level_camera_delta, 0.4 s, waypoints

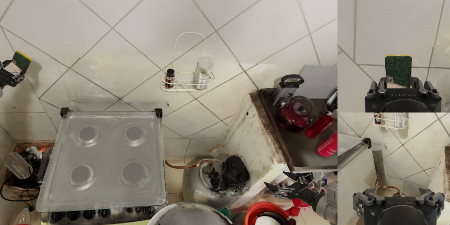R 501 794 339, -36 60 71, 89 0 45, 102. L -549 641 706, 1 25 97, 79 59 -16, 52. Camera 957, 8 78 62, 99 -10 0

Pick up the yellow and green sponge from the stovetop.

L461502495501488495459
